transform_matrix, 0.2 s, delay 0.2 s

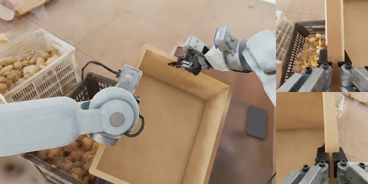R 670 -167 375, 52 64 -56, 85 -41 32, 5. L 579 -17 342, 74 -6 -67, -33 -90 -29, 5. Camera 68 -26 926, 66 -4 -75, -6 -100 0
right matrix: 0.029 0.853 0.522 0.670 0.648 -0.413 0.640 -0.167 0.761 0.320 -0.565 0.375; gripper: 0.005
left matrix: 0.589 -0.329 0.738 0.579 -0.432 -0.900 -0.056 -0.017 0.683 -0.285 -0.672 0.342; gripper: 0.005

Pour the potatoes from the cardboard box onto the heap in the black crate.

right matrix: 0.106 0.910 0.401 0.656 0.685 -0.359 0.634 -0.182 0.721 0.207 -0.662 0.323; gripper: 0.000
left matrix: 0.693 -0.317 0.647 0.552 -0.367 -0.928 -0.062 -0.038 0.620 -0.195 -0.760 0.299; gripper: 0.000
